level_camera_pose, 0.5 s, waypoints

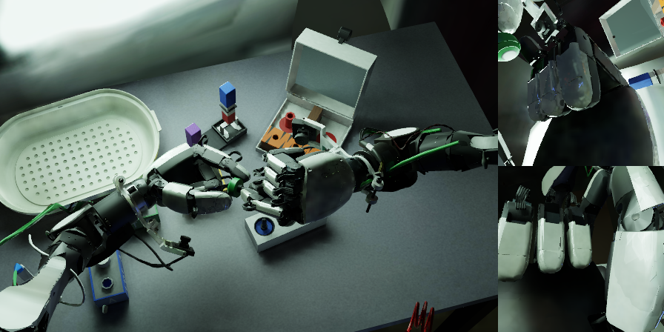R 2 798 409, -71 67 -22, 46 68 57, 6, tips 42 89 65, 44 57 69, 24 75 5, 38 73 -10, 51 70 -25. L -23 803 420, 70 -69 -19, 46 23 85, 37, tips 34 -100 76, 37 -38 78, 22 -73 12, 37 -72 -1, 51 -71 -14. Camera 1008, 0 87 50, 100 0 0
R500699352429567478546568557006t500500500i500500500m500500500r500500500l500500500 L494701355570431481546523585037t500500500i500500500m500500500r500500500l500500500

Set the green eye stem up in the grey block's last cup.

R504706355443577471565563543000 L486703359570431482546524586043i500499500
